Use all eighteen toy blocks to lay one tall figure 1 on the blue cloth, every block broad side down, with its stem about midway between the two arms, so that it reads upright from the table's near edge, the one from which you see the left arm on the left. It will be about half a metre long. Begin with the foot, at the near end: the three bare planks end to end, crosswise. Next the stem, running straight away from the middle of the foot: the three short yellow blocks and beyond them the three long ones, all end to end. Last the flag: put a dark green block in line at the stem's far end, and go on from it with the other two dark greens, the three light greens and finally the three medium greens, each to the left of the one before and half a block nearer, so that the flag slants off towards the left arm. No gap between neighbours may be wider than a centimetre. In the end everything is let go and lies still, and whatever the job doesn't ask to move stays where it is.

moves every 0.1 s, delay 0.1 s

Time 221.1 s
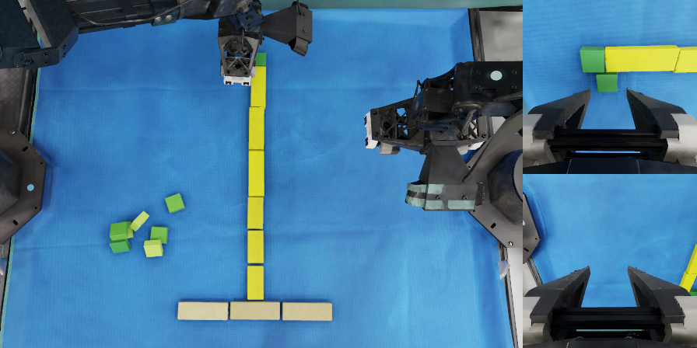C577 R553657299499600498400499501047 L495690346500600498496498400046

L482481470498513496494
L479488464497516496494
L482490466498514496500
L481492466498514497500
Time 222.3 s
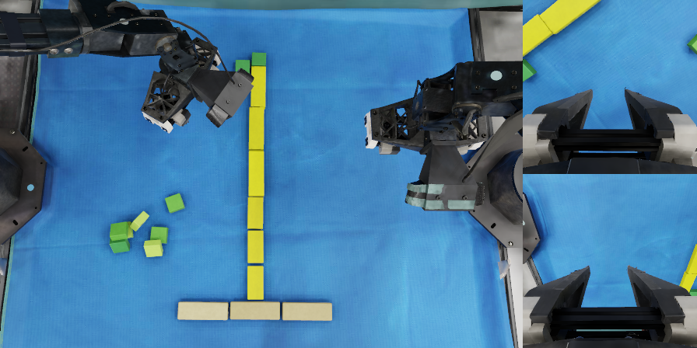C577 R553657299499600498400499501047 L474680315508599487445494416041

L477498465497514498500
L475498462496516498500
L477499466496514498500
L476499466496514499500
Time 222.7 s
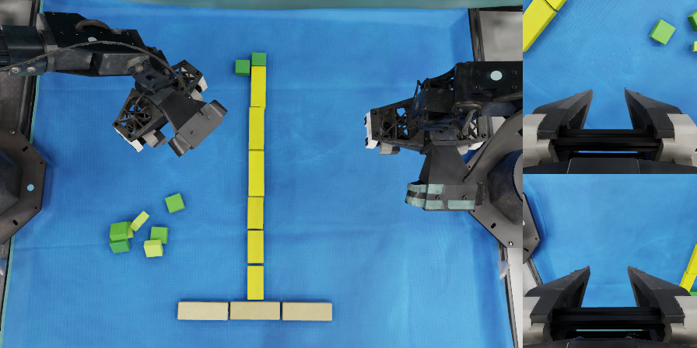C577 R553657299499600498400499501047 L467678304510598483431494428041

L473499464496515499500
L476500466497514499500
L475501465496514499500
L473501463496516499500
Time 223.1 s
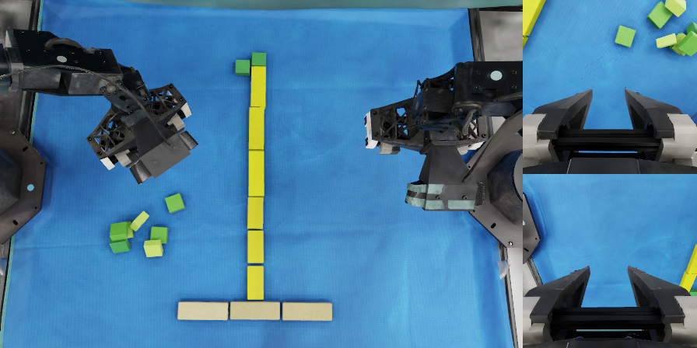C577 R553657299499600498400499501047 L460676294510597479419496441041

L475501466496514500500
L474501465496515500500
L471501464496516500500
L474502467496514501500
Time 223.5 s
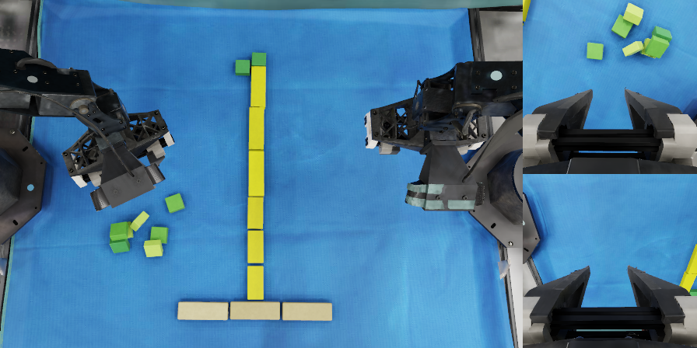C577 R553657299499600498400499501047 L452674283510596474410498457041

L475505467496514501500
L476508469497513501500
L477509471497512501500
L481508477497510502500
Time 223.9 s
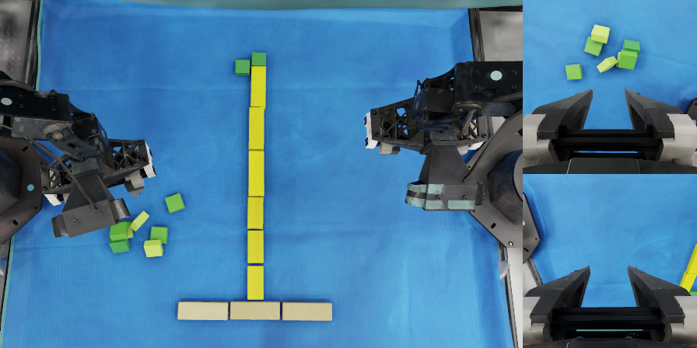C577 R553657299499600498400499501047 L446673273508595471404500472041

L485512482498506502500
L489516487498504503500
L490517489498503503500
L491517491498502504500
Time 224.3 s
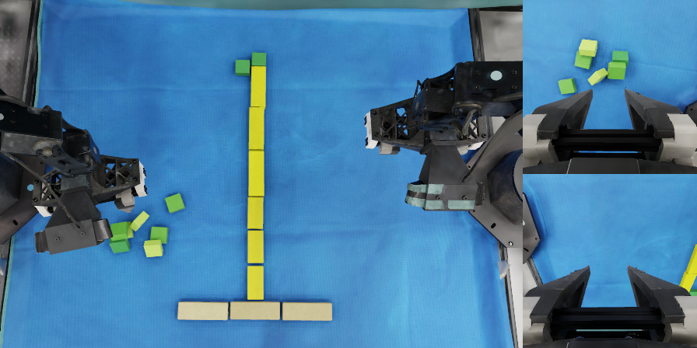C577 R553657299499600498400499501047 L444675270508595469403501478041

L491518492499502504500
L491517491499502504500
L490517491499502504500
L490517492499502505500
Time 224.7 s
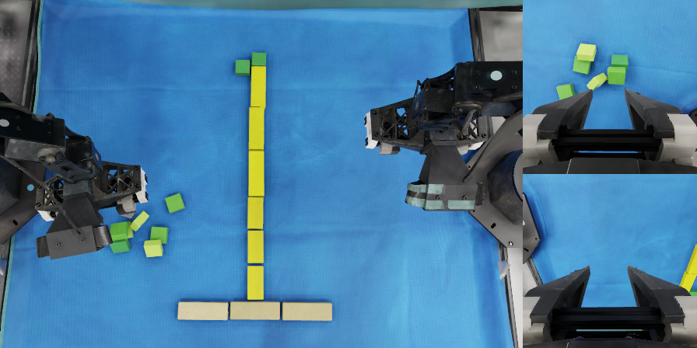C577 R553657299499600498400499501047 L444677268509595469402502479041

L489514494499502505500
L491511495499501505500
L490510496499500505500
L490510496499500505500
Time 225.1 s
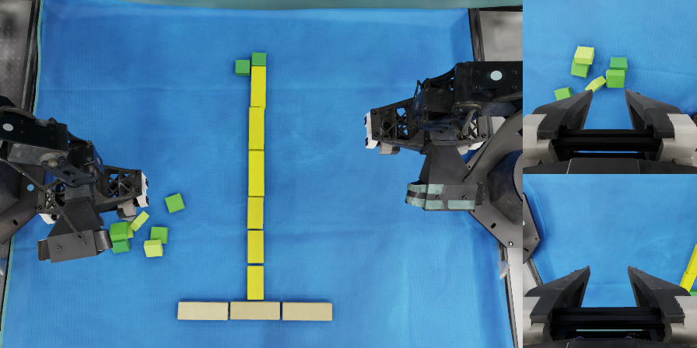C577 R553657299499600498400499501047 L444679267508595468402502480041

L490510496499500505500
L491509496499501505500
L493507497499500503500
L495504499
L497502499
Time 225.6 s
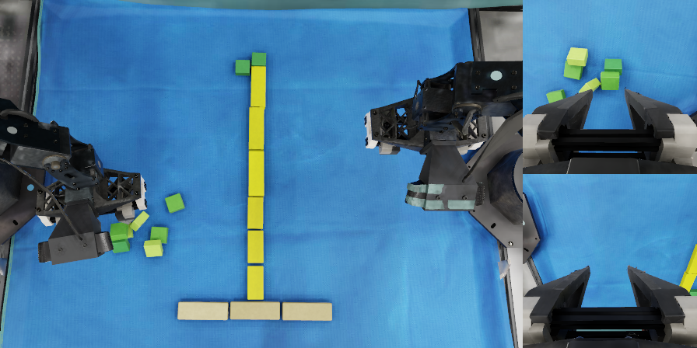C577 R553657299499600498400499501047 L442681266505594467402498480041

hold
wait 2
L499507499498501501500
L500511497497501501500
L500510498
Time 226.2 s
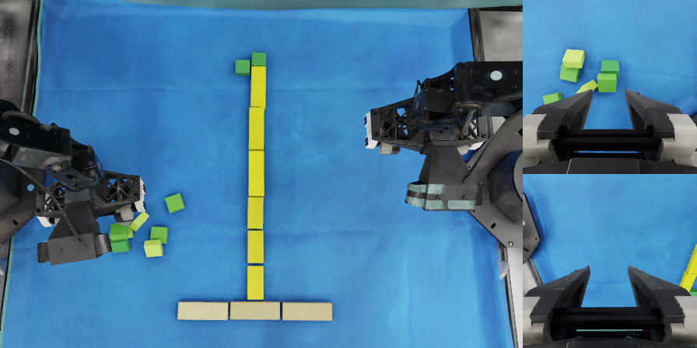C577 R553657299499600498400499501047 L441683265503594466402497483041

L501509499
L501509498
L501509498
L500508497
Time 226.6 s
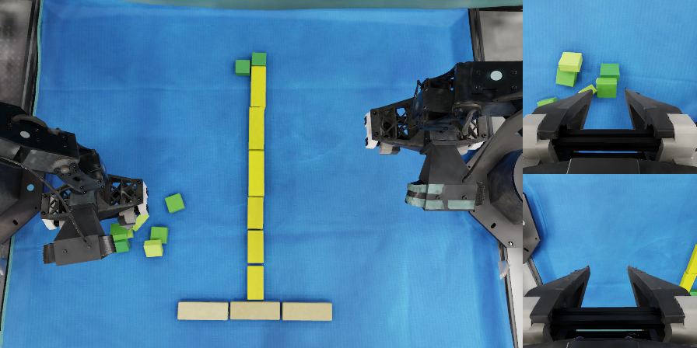C577 R553657299499600498400499501047 L441686265504594465402497481041

L500505498
L500505498
L500506498
L501505498
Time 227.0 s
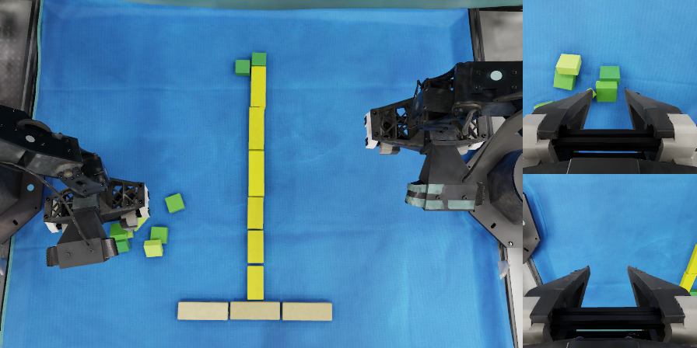C577 R553657299499600498400499501047 L441688264504594465402497481041

L501503499
L500502500
hold
hold
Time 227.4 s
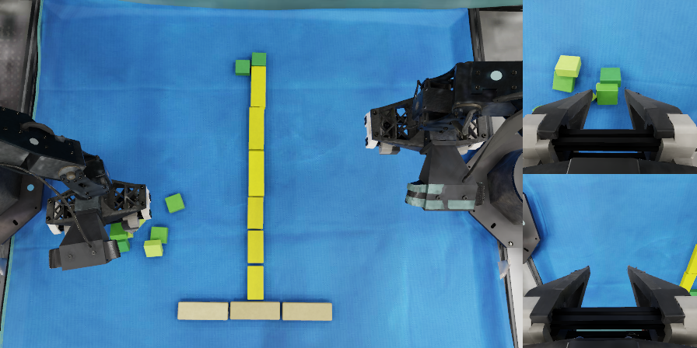C577 R553657299499600498400499501047 L442689264504594465402497481041

hold
L500500500500501500488
L502500500500501500488
L502500500499500500477
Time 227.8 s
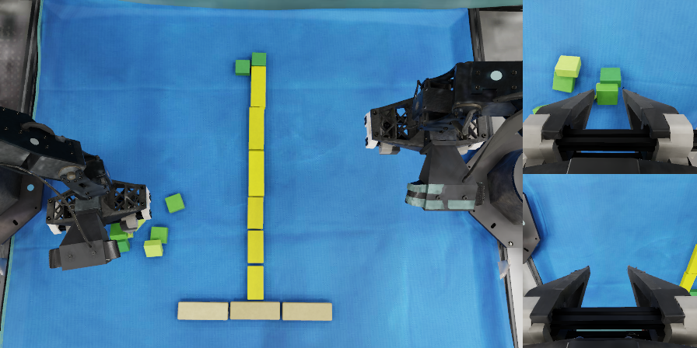C577 R553657299499600498400499501047 L441689264503594465402497482030

L502499500499500500483
L502498500500500500488
L502499501500500500488
L503499501500499499488
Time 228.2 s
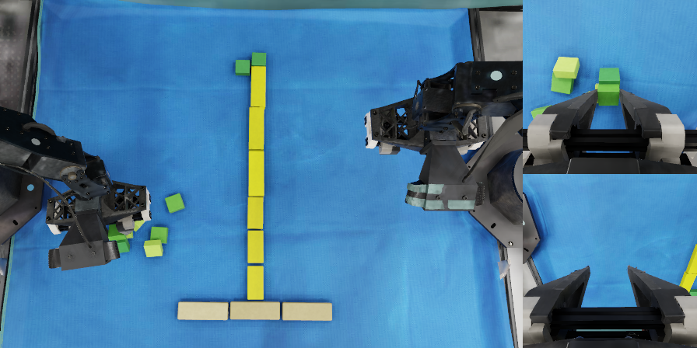C577 R553657299499600498400499501047 L441689263503593464402496483026

L502486501
L502474501
L502471509507500500490
L501476518514500500490
L499487524520501501490
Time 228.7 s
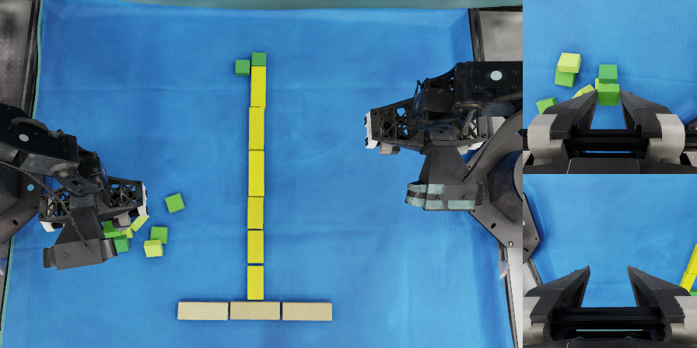C577 R553657299499600498400499501047 L441683266500596471402494480026

L498494526523502500490
L499501526524502500490
L501505526524502501490
L504510522523502501490
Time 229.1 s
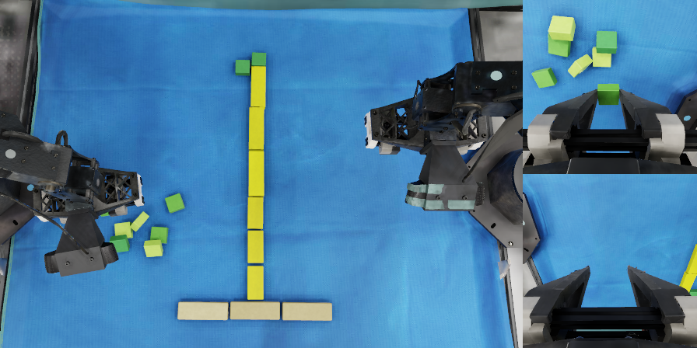C577 R553657299499600498400499501047 L439684275497600498402497480026

L505514517521501501490
L505512511515502500490
L507510505508502499490
L508509502504501499490
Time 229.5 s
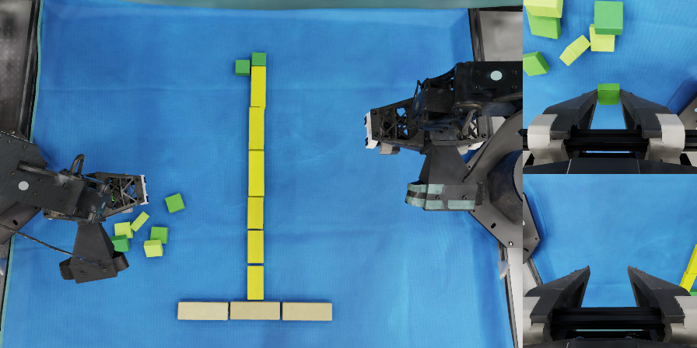C577 R553657299499600498400499501047 L439690280494598518402498480026

L508509500
L508507499
L507506499
L507506499
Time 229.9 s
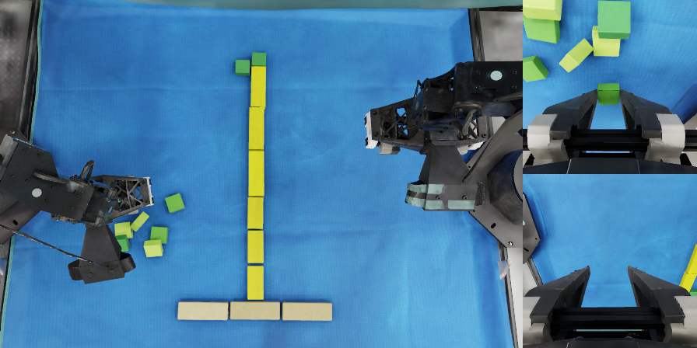C577 R553657299499600498400499501047 L440693280494598519402497480026

L506507499
L506505499
L506501499
L504500500
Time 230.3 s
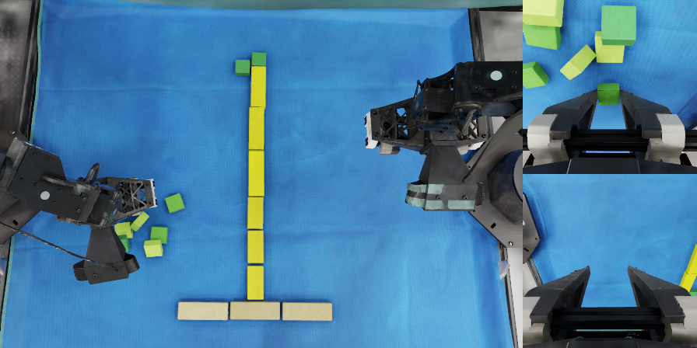C577 R553657299499600498400499501047 L440696280494598519402498480026

L505498499
L504498500
L504498500
L503498500
L503499499
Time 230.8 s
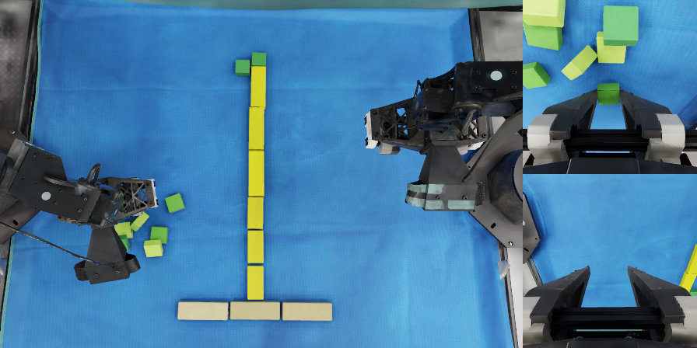C577 R553657299499600498400499501047 L441696280494598519402498480026

L501499499
hold
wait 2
L500502500
L499505501500501500490
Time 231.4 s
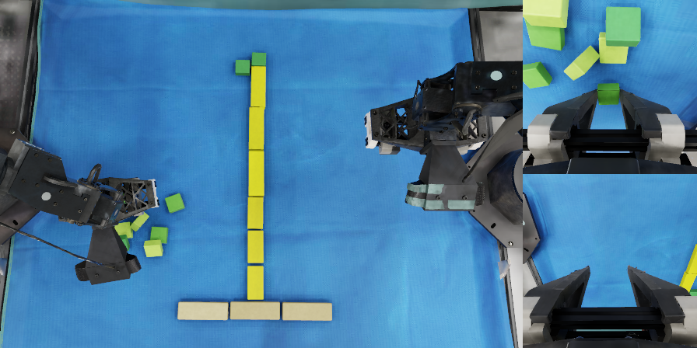C577 R553657299499600498400499501047 L441695280495598519402499480026

L499505501500500501522
L497504502501500502522
L496503502501500502515
L497502501
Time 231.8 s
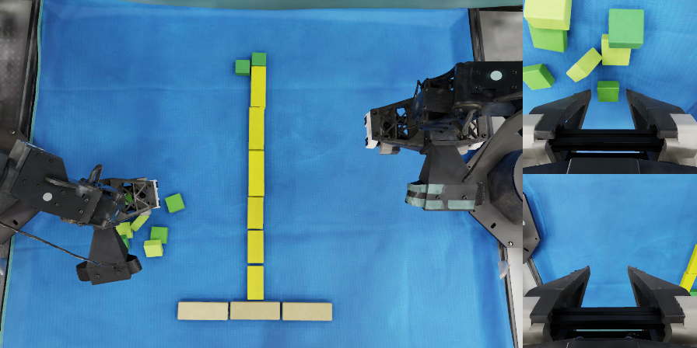C577 R553657299499600498400499501047 L442696280496598519402500481046

L497502500
L497502501
L498502501
L497491499
L499479497
